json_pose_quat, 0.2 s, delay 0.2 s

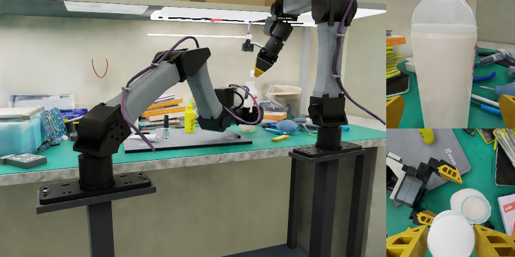R 326 -303 218, 29 41 -86, 82 -58 0, 39. L 341 -275 82, 51 -86 2, -86 -51 -1, 91. Camera -582 382 238, 89 -42 -19, -43 -90 -1
{"right": {"position": [0.326, -0.303, 0.218], "rotation": [0.122, -0.857, -0.444, -0.232], "gripper": 0.039}, "left": {"position": [0.341, -0.275, 0.082], "rotation": [0.352, 0.606, -0.348, 0.622], "gripper": 0.091}}

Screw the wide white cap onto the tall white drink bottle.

{"right": {"position": [0.353, -0.306, 0.215], "rotation": [0.123, -0.856, -0.444, -0.236], "gripper": 0.029}, "left": {"position": [0.353, -0.289, 0.066], "rotation": [0.345, 0.620, -0.358, 0.607], "gripper": 0.092}}
